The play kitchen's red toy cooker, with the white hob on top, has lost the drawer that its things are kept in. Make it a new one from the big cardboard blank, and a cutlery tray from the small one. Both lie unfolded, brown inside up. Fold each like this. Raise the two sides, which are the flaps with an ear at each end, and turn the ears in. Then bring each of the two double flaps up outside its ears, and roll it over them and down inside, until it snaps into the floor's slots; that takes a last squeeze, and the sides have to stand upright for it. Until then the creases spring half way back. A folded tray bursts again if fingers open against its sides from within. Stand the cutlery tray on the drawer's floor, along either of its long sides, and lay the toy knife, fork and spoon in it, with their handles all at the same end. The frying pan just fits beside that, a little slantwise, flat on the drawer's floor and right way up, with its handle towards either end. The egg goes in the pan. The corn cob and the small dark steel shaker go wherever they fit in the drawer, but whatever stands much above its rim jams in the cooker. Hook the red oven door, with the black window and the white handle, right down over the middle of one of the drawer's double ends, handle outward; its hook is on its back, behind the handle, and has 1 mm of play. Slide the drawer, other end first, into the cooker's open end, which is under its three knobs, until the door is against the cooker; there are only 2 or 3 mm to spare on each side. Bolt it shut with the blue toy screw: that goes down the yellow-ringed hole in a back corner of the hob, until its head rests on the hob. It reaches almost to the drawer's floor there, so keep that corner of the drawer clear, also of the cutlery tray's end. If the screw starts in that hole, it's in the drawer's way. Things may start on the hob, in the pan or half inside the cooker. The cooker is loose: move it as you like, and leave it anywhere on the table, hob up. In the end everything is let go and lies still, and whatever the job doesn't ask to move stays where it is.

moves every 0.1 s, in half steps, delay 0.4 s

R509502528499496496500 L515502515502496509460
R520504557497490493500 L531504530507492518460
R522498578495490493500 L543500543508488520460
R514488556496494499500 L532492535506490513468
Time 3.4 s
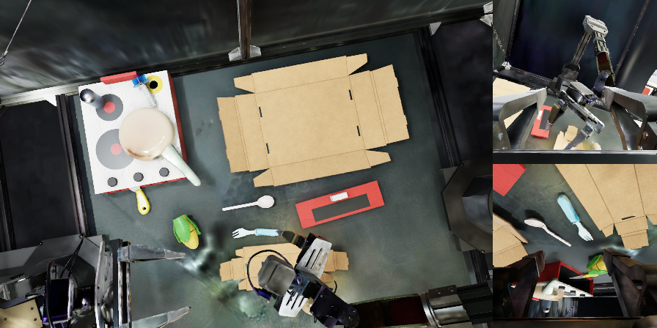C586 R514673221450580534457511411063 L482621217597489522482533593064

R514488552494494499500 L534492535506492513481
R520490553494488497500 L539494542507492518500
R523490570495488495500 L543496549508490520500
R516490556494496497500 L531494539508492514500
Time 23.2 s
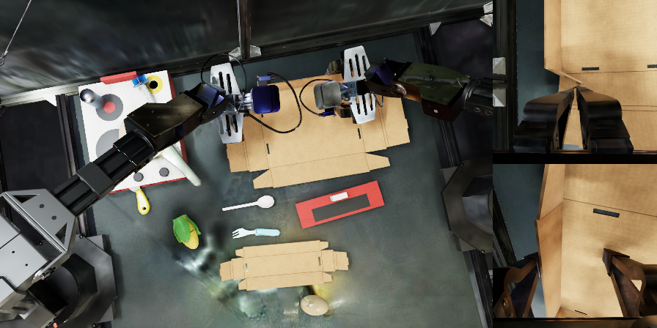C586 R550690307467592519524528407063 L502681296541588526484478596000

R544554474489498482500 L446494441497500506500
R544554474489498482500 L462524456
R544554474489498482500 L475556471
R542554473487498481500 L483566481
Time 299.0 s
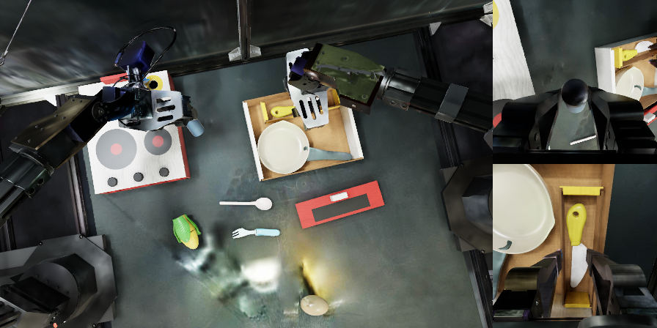C586 R529679296502600498476502597025 L475666286547587516412548496024

R512488429497474504523 L547508491478484500490
R514490427497472504505 L549510489477484502490
R517490422497468504500 L553512490475482501490
R513490431497472504500 L547508491479486502490
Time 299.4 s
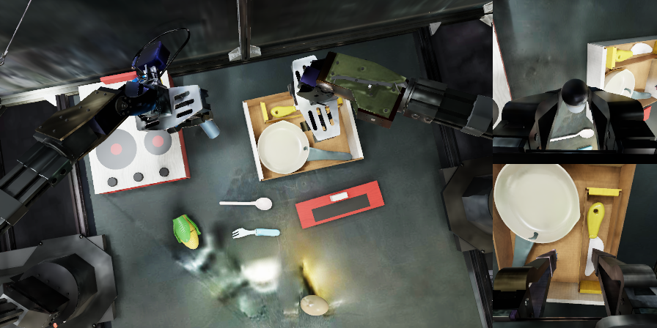C586 R531672287501600498470502595046 L483668285546588508414547481024

R512492427497472504500 L549508491477484502490
R515492423495470503500 L553508492475480503490
R513492431497472504500 L547508491477484504490
R516494428497472504500 L547508487477484504490
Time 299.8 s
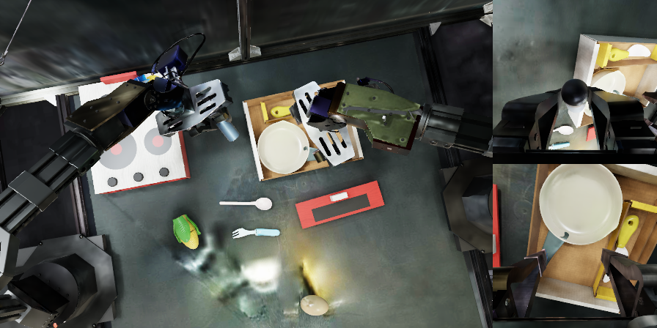C586 R534671275500600496454504589059 L492670284546589501417543465024

R517494422497468506500 L553506490475482503490
R515496432497472504500 L546504493479484504490
R516498428495472503500 L549504489477484506490
R519500424495470505500 L553506488475480505490
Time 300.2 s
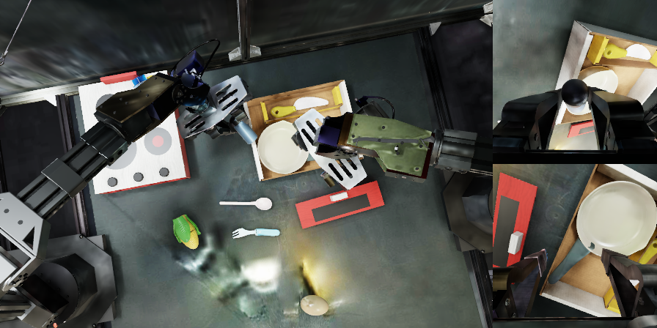C586 R536671263500600494439505579059 L501672283544589493420535451024

R515500432497474506500 L545506488478484506490
R518502428497472506500 L549504489478484506490
R521504425497468506500 L553504490476480508490
R517504432497472504500 L547502489478484506490
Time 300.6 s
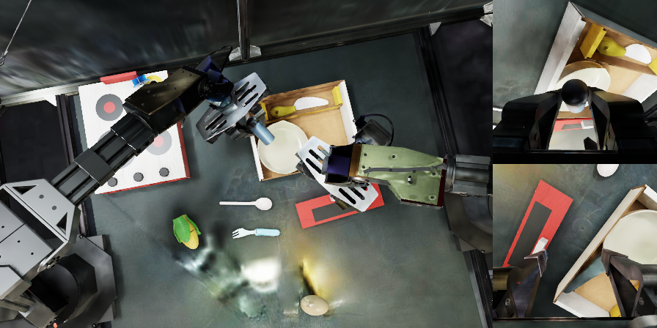C586 R539670252499600491426505567059 L509674282543589485426525438024

R520506428497472504500 L541514490478486506490
R523506425497470506500 L536526491478484508490
R519506432497472506500 L528526491480484506490
R520506428497470506500 L515522495489490504490
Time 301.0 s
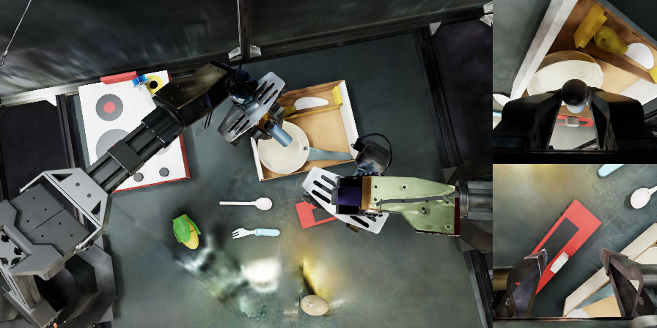C586 R542671240498599489415504553059 L518676280541588477432513428024

R523508425497470506500 L507520495
R519506432497474504500 L502516498
R512504458498444508500 L500516498
R505502483502412513500 L499516496
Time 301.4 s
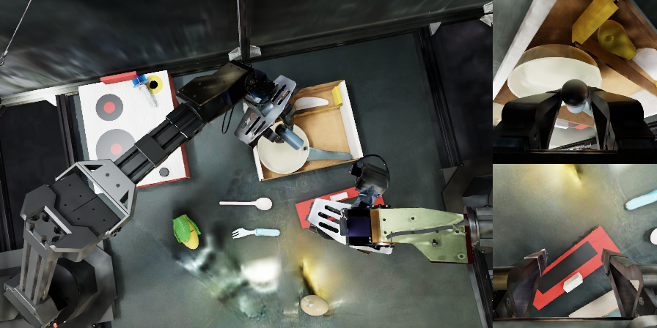C586 R545672228497599487407502537059 L524682279540587471438502421024

R503502494503396515500 L497516495
R501502496503394517500 L495514493
R501502496503394517500 L495508493498500502514
R498502498505394517500 L493506493496500501508
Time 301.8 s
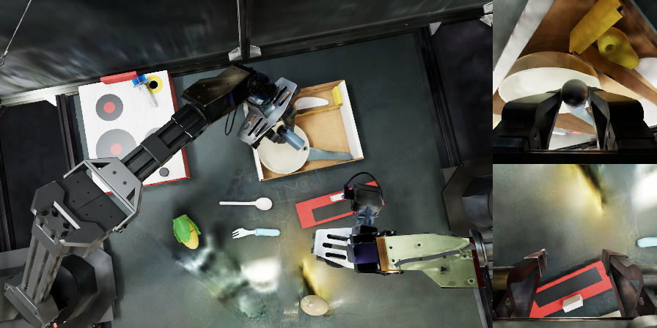C586 R548673219497599485400498508059 L525686280540587471439501421024

R498502498505394517500 L493502493496500501505
R497502495505394517500 L493502493
R504504468502424513500 L493492495
R510506449498454508500 L493486495
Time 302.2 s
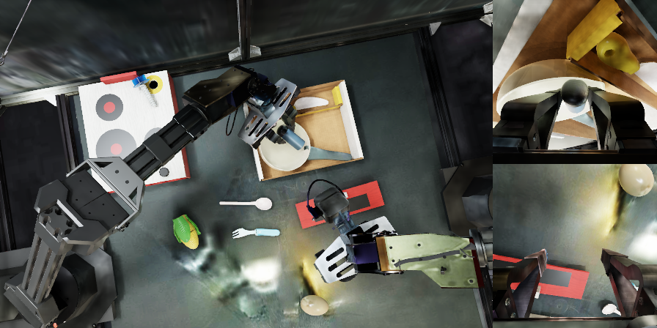C586 R548673219497599485419488442059 L525687280540587471439502421029

R514508440497472506500 L494478497
R514508450497480504500 L496476499
R508506471500490502500 L498466500
R505504485 L500458502
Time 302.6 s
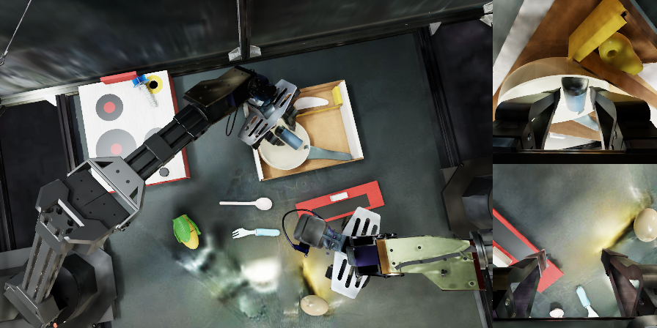C586 R549673217496599485464484408059 L525688279540587470439501421031

R502504492 L501450504
R501502494 L503448507
R501502494 L503448507
R501502494 L503448507
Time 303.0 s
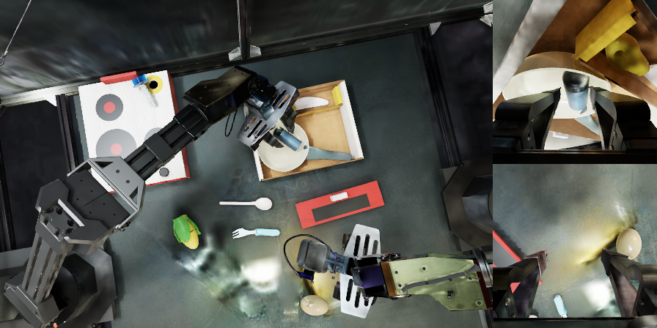C586 R550674211496599483475483405059 L524688278539587468438499421031

R501502496 L503448507
L503452507
L501458504
L503462507
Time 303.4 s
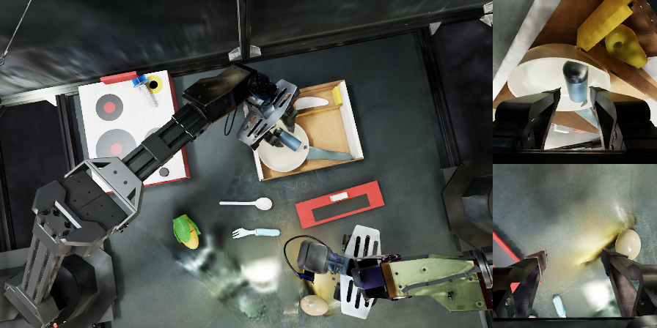C586 R550674210496599483475483405059 L524685278538587468438498421031

L503466507
L503468507
L501470504
L501470504
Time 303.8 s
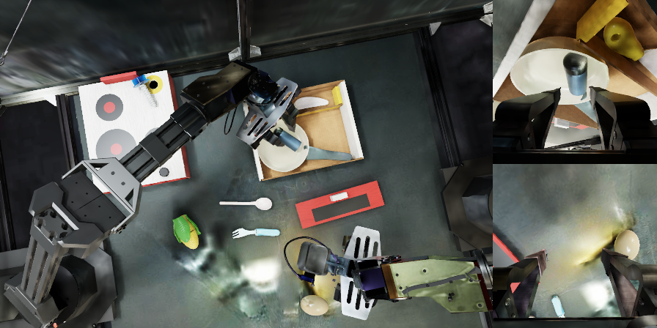C586 R550674210496598483475483405059 L524682278538587468438498421031

L501476504
L502486500
L500492500
hold
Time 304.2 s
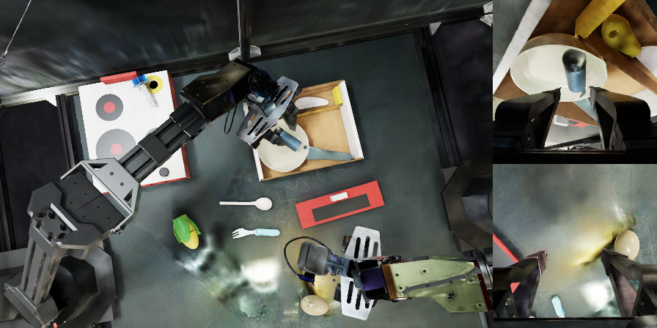C586 R550674210496598483475483405059 L525680278539587469438499421031

hold
hold
hold
R485506473 L494484497507502505533
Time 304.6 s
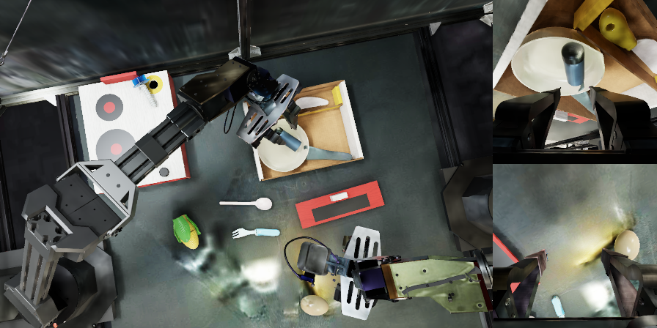C586 R550674210496599483475483405059 L525678279540586469439500421031

R474512446 L490464490513504507533
R466512432 L489456486515506507520
R463510428 L483474474518510512500
R457508427 L474494468521510516500
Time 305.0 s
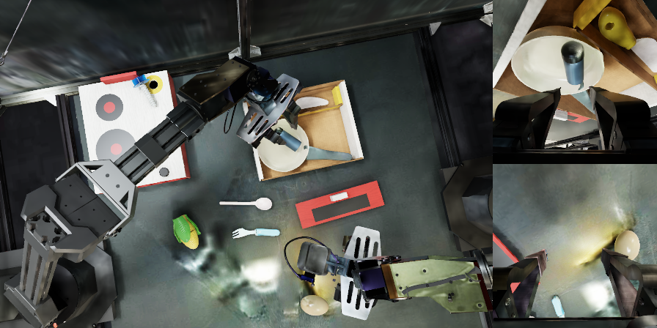C586 R550674210496599483475483405059 L525678279540587470439500421037

R458508431 L472502468521510516500
R463520436 L468506465523512519500
R465534440 L462510466526514521500
R468530453 L469510470521512518500
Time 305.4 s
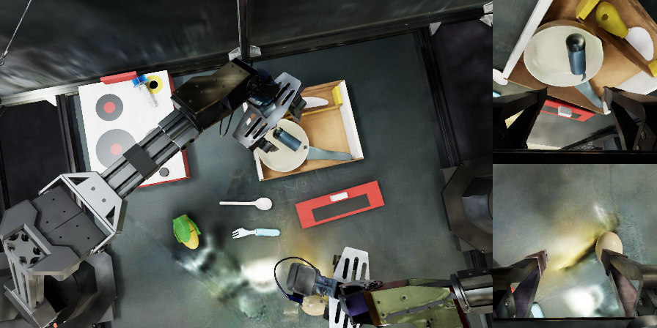C586 R546678199497599484474484405059 L522670277535591478436506423063

R479526472 L466512467522514521500
R486526487 L458514463528516524500
R489526494 L453514458531518528500
R493524497 L453514456531518530500
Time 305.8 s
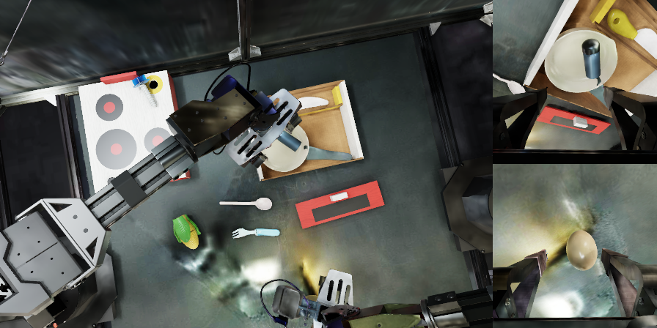C586 R541684188498599484475484405059 L517669272524597491431511429063

R496518499 L451516456530518532500
R498510500 L449516460530520532500
R500504500500498502494 L448514462528520534500
R498498500500498502494 L446516461528520536500
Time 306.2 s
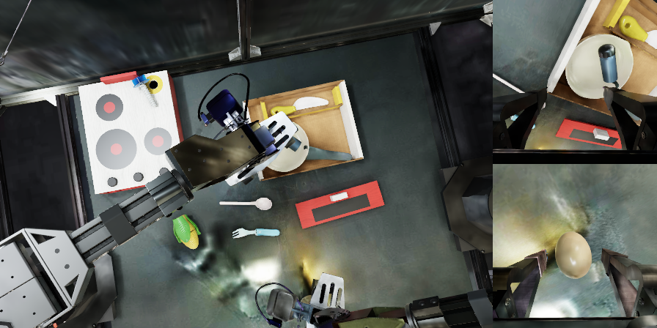C586 R539690186497599484475484405059 L511668266512599506424513437063

R500500500500498500460 L448516463525518537500
R500500500498498500460 L453516467522516535500
R498496498498498502460 L460516474519512530500
R498498500500498502464 L474514487511508518500
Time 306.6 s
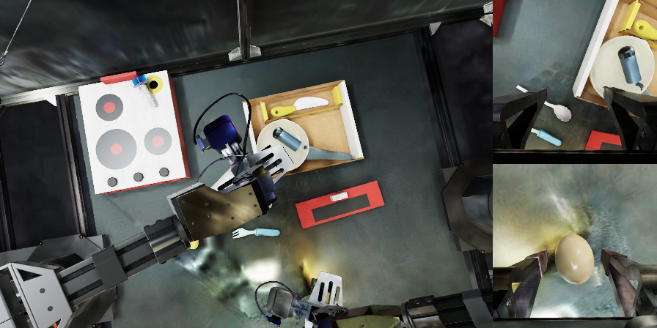C586 R539692186496599484474483405057 L503668259497597524416510447063

R498498500500498502464 L483514495504504511500
R500498500500500500464 L487518502500502508500
L487518502500502508500
R498488500 L487518502500502508500
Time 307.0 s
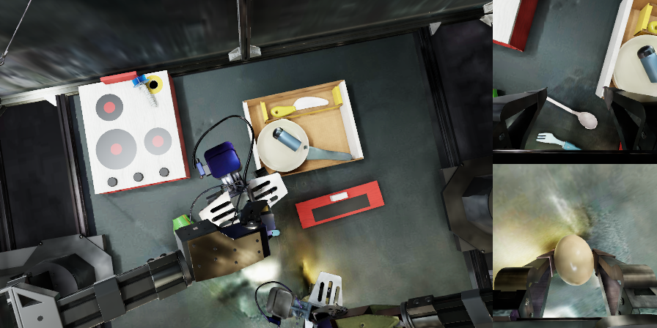C586 R539692186497599483475483405037 L498668253484592536411503454063

R500480500 L487518502500502508500
R498476500 L492516500500502508500
R496470497 L496514501
R493464497 L498510500
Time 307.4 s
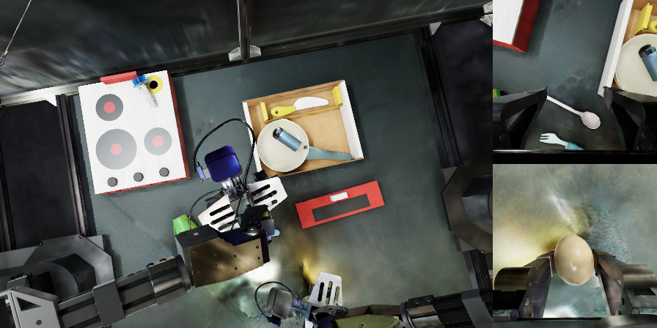C586 R539692186496599483475483405037 L497668253484591537411503455063

R488460498 L498506500
R489460496 L498504500
R487464493497500506490 L498504500
R489470496497500506490
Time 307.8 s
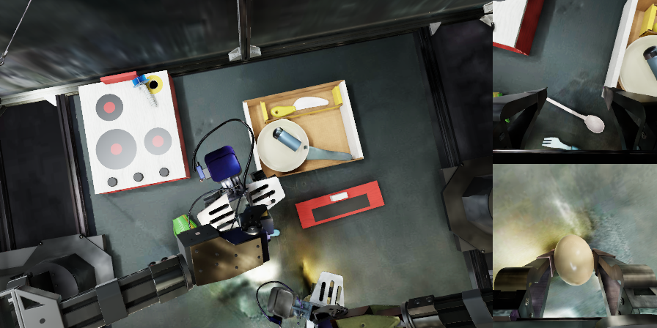C586 R540691186499599484475484404037 L496669253482591538411500455063

R489474496
R491476496
R491476496
R491478496
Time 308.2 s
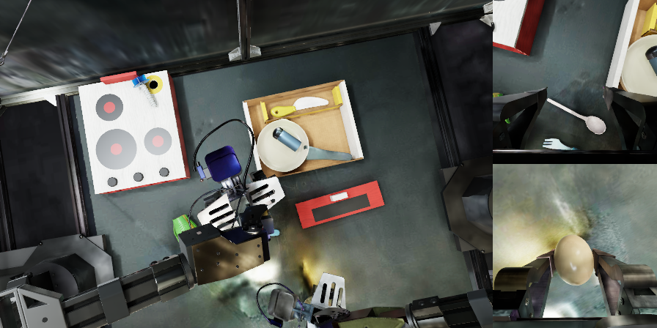C586 R540689186499599484476484404037 L496670253481591538411500455063

R491482496
R494490499
R496496499
hold
